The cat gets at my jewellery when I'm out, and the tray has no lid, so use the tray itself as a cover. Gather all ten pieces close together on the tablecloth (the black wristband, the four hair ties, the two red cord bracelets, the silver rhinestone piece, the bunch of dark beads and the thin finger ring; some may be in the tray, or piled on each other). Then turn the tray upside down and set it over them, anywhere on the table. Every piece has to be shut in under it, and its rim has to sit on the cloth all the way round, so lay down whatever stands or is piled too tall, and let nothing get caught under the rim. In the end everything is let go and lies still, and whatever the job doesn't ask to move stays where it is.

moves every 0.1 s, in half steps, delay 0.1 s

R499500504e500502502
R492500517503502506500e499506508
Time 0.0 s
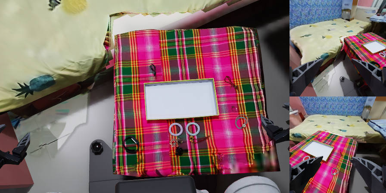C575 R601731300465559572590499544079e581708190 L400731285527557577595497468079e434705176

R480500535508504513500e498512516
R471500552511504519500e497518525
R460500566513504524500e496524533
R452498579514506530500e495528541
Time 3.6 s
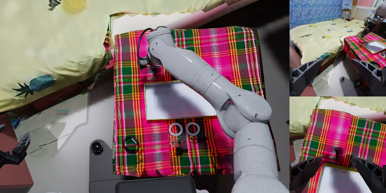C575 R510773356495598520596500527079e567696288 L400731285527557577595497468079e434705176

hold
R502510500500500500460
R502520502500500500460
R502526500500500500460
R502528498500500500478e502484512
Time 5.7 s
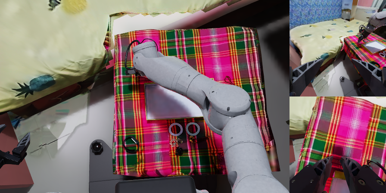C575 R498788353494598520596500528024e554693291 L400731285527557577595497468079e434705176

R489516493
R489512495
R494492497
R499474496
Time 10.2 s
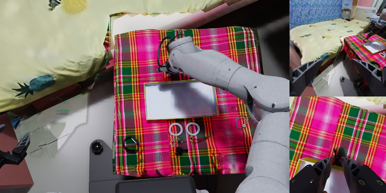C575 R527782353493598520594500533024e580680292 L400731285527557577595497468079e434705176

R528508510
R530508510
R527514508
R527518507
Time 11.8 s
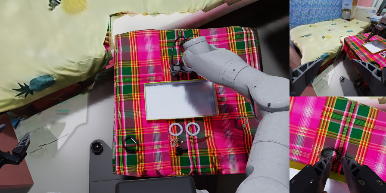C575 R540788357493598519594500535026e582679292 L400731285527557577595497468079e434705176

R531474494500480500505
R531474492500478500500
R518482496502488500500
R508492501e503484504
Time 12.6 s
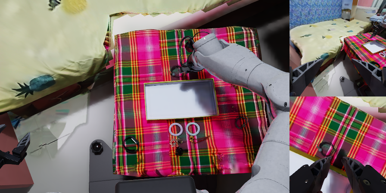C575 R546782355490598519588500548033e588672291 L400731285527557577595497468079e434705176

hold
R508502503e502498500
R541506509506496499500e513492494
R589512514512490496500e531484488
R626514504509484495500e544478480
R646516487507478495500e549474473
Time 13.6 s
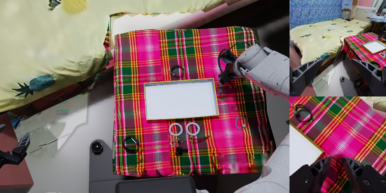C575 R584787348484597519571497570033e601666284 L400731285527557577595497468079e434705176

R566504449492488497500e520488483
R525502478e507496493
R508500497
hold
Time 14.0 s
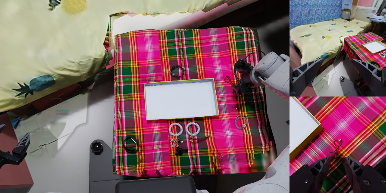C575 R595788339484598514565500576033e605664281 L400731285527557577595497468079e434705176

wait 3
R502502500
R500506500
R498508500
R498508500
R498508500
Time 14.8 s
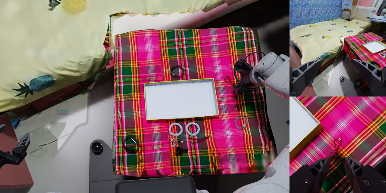C575 R595789339485598514565499576033e605664281 L400731285527557577595497468079e434705176

R496510501
R496510501
R496508501
R496508501
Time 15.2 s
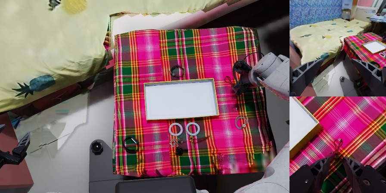C575 R594790339485598514565499576033e604665282 L400731285527557577595497468079e434705176

R496508501
R498508500
R498508500
R496508501
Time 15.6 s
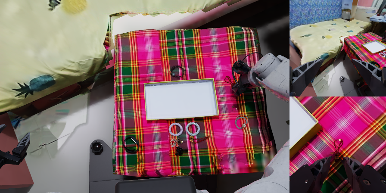C575 R594792340485598514565499576033e603666282 L400731285527557577595497468079e434705176

R496508501
R498508500
R498506500
R498506500
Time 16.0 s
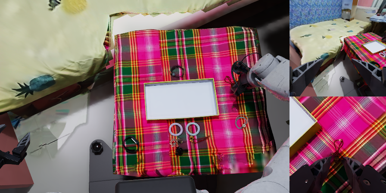C575 R594793340485598514565499576033e603667282 L400731285527557577595497468079e434705176

R498506500
R498506498
R498506498
R496506501
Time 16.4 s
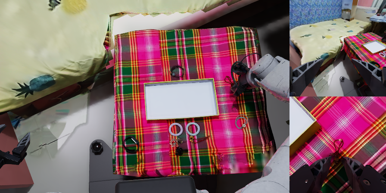C575 R594794340485598514565499576033e602668283 L400731285527557577595497468079e434705176

R498506500
R498504500
R498504500
R496506501
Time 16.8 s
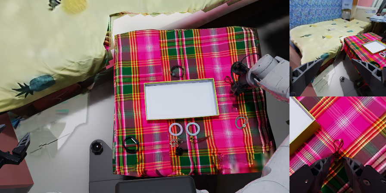C575 R594795340485598514565499576033e602669283 L400731285527557577595497468079e434705176

R496506499
R498506498
R500500500
hold
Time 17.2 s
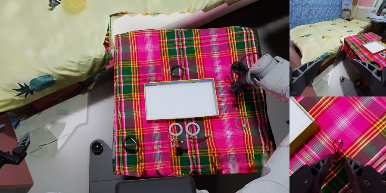C575 R594795340485598514565499576033e601669283 L400731285527557577595497468079e434705176

hold
hold
R500500500500500500467
R500500500500500500467
R500500500500500500482
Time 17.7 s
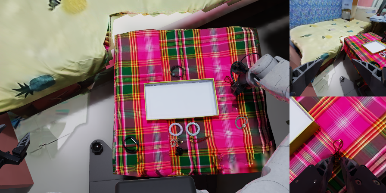C575 R594795340485598514565499576016e601669283 L400731285527557577595497468079e434705176

R500500500500500500487
R500500500500500500487
R500500500500500500488
R500486500
R500470500
R483462510
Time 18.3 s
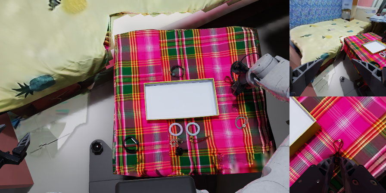C575 R593793340485598514565500576013e602668283 L400731285527557577595497468079e434705176

R466462519500504500490
R457462524
R453460526502502502490
R470474518
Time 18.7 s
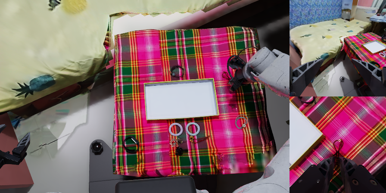C575 R588786343486598513567500574013e603663283 L400731285527557577595497468079e434705176

R487490508
hold
hold
R482494515e489500510
R435484543e460496534
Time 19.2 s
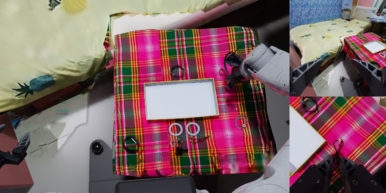C575 R585784344485598514567500574013e601662285 L400731285527557577595497468079e434705176

R380470572e427492556
R349460579e407488561
R355460564e410488550
R400472539e437492530
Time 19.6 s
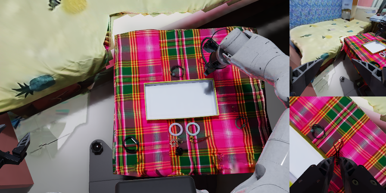C575 R561778356485598513568500573013e589660293 L400731285527557577595497468079e434705176

R458488518e473496512
R495496507
R503498504
hold
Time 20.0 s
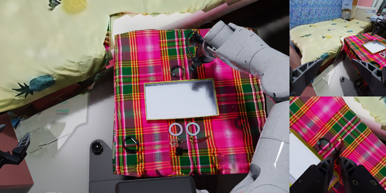C575 R552776360485598514567500574013e582660297 L400731285527557577595497468079e434705176

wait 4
R500510502500502500490
R498520502500504500490
R497530496
R496532497
R498532498
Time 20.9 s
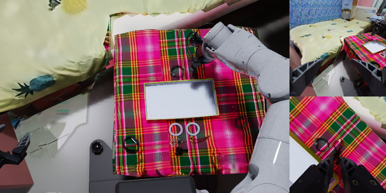C575 R552779360486598515568499573013e581662297 L400731285527557577595497468079e434705176

R496532497
R497532496
R497532496
R497532496
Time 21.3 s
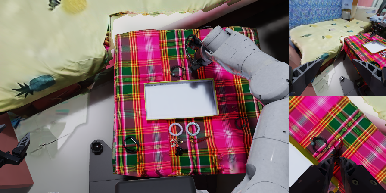C575 R552785361485598515569499573013e578667297 L400731285527557577595497468079e434705176

R496532497
R496532497
R497528496
R497526496
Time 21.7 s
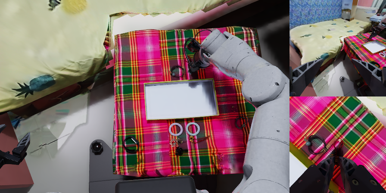C575 R552791361485598515569499573013e575672297 L400731285527557577595497468079e434705176

R498520498
R497514496
R497508496500500500514
R498504498500500502513
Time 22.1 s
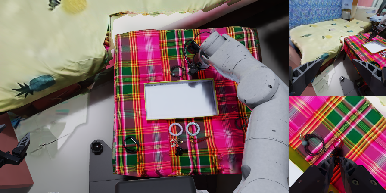C575 R552794360486598515569499573014e574675297 L400731285527557577595497468079e434705176

R496502499498500502510
hold
hold
hold
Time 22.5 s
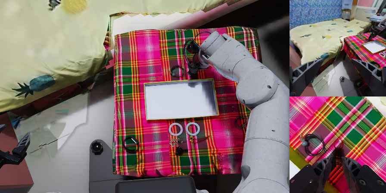C575 R552794360485598514569500573025e573675297 L400731285527557577595497468079e434705176

hold
R500486498
R500470500
R486454486509504509500
R469448466518508518500
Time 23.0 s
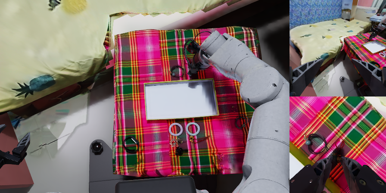C575 R551791359484598515569500572025e577672296 L400731285527557577595497468079e434705176

R461446447519508522500
R459444449519508522500
R474464469510504515500
R489486489
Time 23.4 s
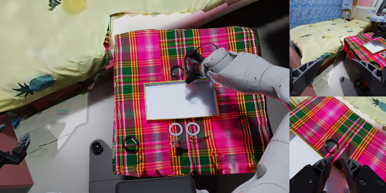C575 R545782351474592530573499568025e593663291 L400731285527557577595497468079e434705176

R499494504
R498496502
hold
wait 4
R481500496e493500505
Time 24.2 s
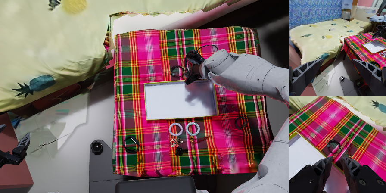C575 R544780350472591530573500568025e594662290 L400731285527557577595497468079e434705176

R431502483503494506500e476500515
R363502458506488513500e451502529
R322506421504486516500e428502538
R307506384502488516500e409500540
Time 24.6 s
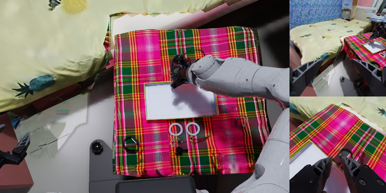C575 R525780346465588533571502571025e587662294 L400731285527557577595497468079e434705176

R319506350500492512500e394500538
R353510322495494507500e385500531
R400512307492498499500e382498522
R453512313490502489500e386498511
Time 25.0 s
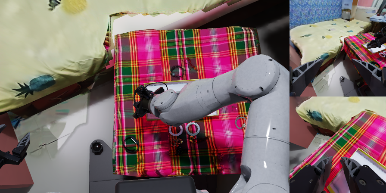C575 R491780316457584533570507571025e566662300 L400731285527557577595497468079e434705176

R496512329492502483500e395496502
R528508361493502481500e411496496
R539504398495502480500e432496493
R531502443500500486500e459498493
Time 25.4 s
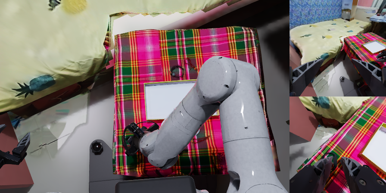C575 R491782285469590530573503568025e547661301 L400731285527557577595497468079e434705176

R513502476e481500496
R507504493
R504502497
R504502499
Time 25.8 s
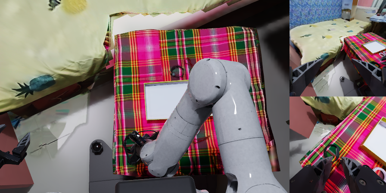C575 R494782280472591530573500568025e542661301 L400731285527557577595497468079e434705176

R504502497
R504502499
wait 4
R496512503
R493522505
R493524507
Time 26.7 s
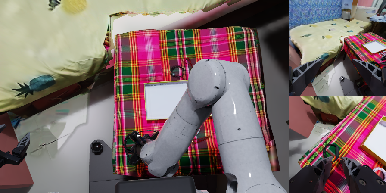C575 R493784280472591530573500568025e542662300 L400731285527557577595497468079e434705176

R493526507
R493528507
R493524507
R493522507
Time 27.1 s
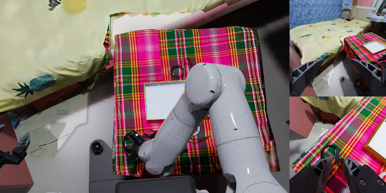C575 R492789282473591530573500568025e541666300 L400731285527557577595497468079e434705176

R491524507
R493520505
R495514505
R498506502500500500474
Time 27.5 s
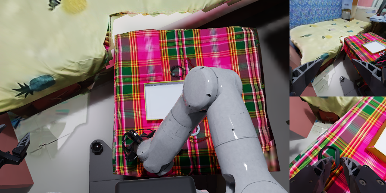C575 R491793283473591530573500568025e540669299 L400731285527557577595497468079e434705176

R498502502500500500474
R498500500500500500489
hold
hold
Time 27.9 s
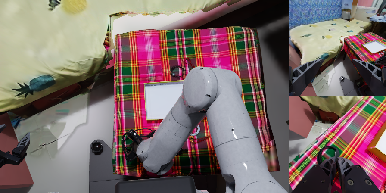C575 R491793283473591530573500568005e540669299 L400731285527557577595497468079e434705176

hold
R498486502
R498470502
R508452531500496502496
R518440562500490502496
R525434583504490501497
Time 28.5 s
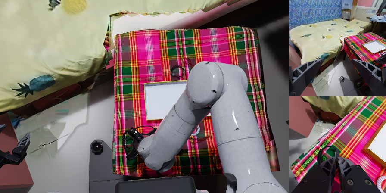C575 R492787285472592527571501570005e543662300 L400731285527557577595497468079e434705176

R525434583504490501496
R527434581502490500496
R527434583504490499497
R515458554504496501497
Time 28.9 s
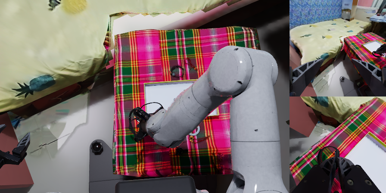C575 R498774300470592525565501576005e552647302 L400731285527557577595497468079e434705176

R505484524
hold
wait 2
R495500509e502502500
R482504529501496504497e508510501
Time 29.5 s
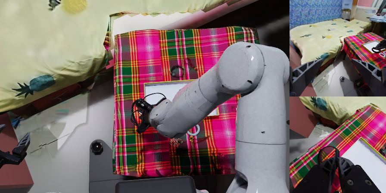C575 R499771305469592526564500577004e555642301 L400731285527557577595497468079e434705176

R465506559503494510497e517522504
R465510585504496512497e525534505
R476514606504496512497e529542504
R496518624503498508497e533546502
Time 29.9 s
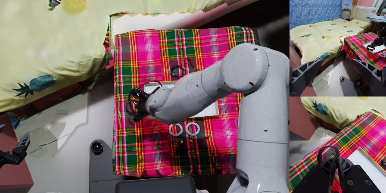C575 R493773318462589525560503580004e559647301 L400731285527557577595497468079e434705176

R526520632e536550499
R552522630504504499497e538550497
R577526621501506496497e536548495
R592526601499508492497e531544494
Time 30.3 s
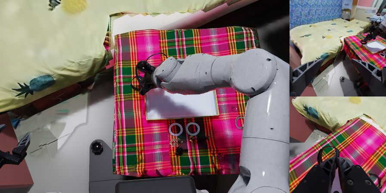C575 R500777343461589525559503581004e565656301 L400731285527557577595497468079e434705176

R596522584499512490497e527538492
R580518558497510492497e521530493
R549512534499506496497e512518496
R518506516e504508497
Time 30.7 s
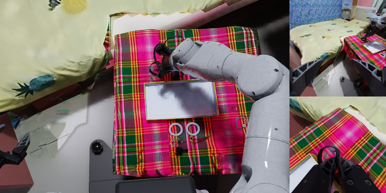C575 R518781358468591526563500577004e570662300 L400731285527557577595497468079e434705176

hold
hold
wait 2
R500510500
R500520500
